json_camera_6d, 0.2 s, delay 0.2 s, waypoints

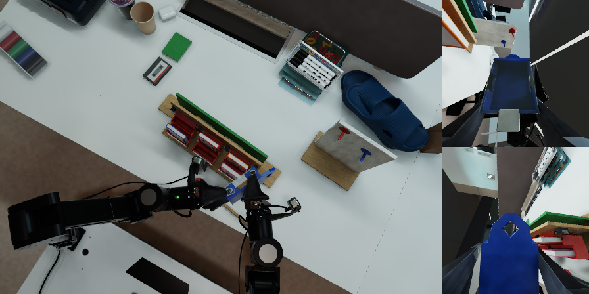R 82 78 896, -7 -95 29, 17 27 95, 85. L 23 117 900, 99 -10 -11, -14 -29 -95, 74. Camera 1126, 0 -20 -98
{"right": {"position": [0.082, 0.078, 0.896], "rotation": [0.982, -0.120, -0.146, 0.174, 0.272, 0.946], "gripper": 0.085}, "left": {"position": [0.023, 0.117, 0.900], "rotation": [-0.062, -0.951, 0.302, -0.136, -0.292, -0.947], "gripper": 0.074}}

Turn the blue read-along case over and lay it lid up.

{"right": {"position": [0.082, 0.098, 0.893], "rotation": [0.982, -0.123, -0.146, 0.175, 0.271, 0.946], "gripper": 0.088}, "left": {"position": [0.023, 0.114, 0.895], "rotation": [-0.079, -0.951, 0.299, -0.168, -0.282, -0.944], "gripper": 0.061}}
